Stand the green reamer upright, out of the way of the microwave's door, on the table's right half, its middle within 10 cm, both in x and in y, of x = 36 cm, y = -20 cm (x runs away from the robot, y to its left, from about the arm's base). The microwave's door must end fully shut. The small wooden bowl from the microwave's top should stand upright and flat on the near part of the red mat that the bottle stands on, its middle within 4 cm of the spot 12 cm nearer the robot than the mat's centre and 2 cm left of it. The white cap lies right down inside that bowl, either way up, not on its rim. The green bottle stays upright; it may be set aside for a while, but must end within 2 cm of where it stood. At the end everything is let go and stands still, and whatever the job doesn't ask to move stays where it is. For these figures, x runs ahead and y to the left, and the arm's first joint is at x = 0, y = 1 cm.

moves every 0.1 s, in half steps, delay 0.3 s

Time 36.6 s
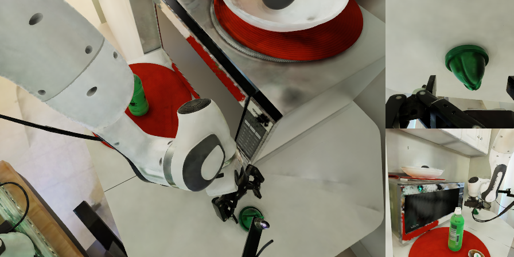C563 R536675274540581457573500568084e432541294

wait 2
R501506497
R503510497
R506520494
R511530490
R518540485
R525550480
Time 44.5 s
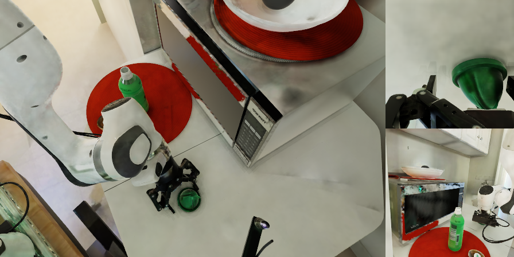C563 R494685282540581457573500569083e406540308

hold
hold
R493482511
R484464521
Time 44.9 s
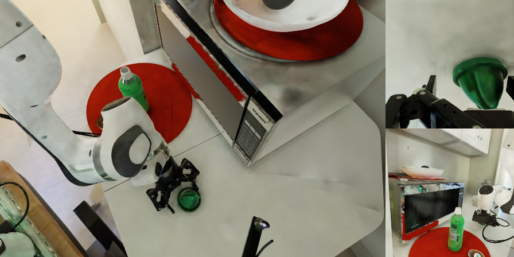C563 R494684282540581457573500568083e406540308

R467432538
R453406551
R446404551
R445412548504500505500
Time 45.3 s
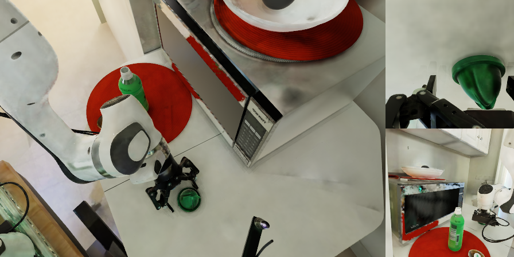C563 R494681284541580456573500568083e403536306

R455434533505500507500
R467450520504500505500
R481470511
R491484505
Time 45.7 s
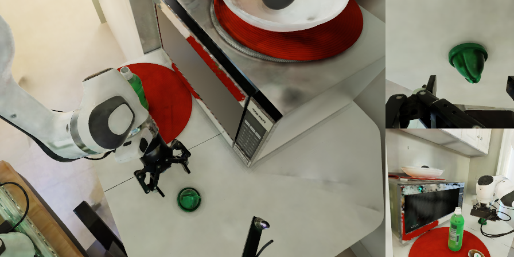C563 R487668292541579456573500568083e396526298

R497494503
R503496501
R503496503
R506496504
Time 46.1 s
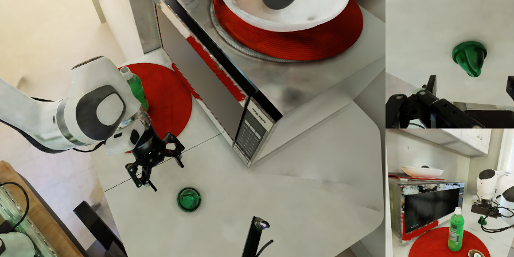C563 R484665293540581456574500567083e394521292

R504496505
R504498505
R504498505
R503500503
